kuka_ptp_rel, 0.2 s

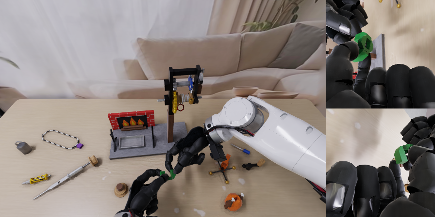R joints -43 -55 28 -73 14 4 59, 377 -37 137, -74 66 -14, -45 -32 83, 25, tips -11 -134 200, 8 -166 202, -4 -123 119, -5 -129 104, 21 -117 97. L joints 92 -60 -31 -114 -43 12 58, 368 -7 140, 71 -67 23, 48 22 -85, 9, tips -8 150 199, 9 159 186, -4 127 108, 4 136 94, 15 128 80. Camera 161 -10 622, 70 1 -72, 0 -100 -1

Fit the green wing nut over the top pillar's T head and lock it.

R: PTP_REL {A1 -0.41, A2 0.17, A3 -0.05, A4 -1.21, A5 -0.09, A6 0.76, A7 -0.54}
R: GRIP(27.8)
L: GRIP(0.0)
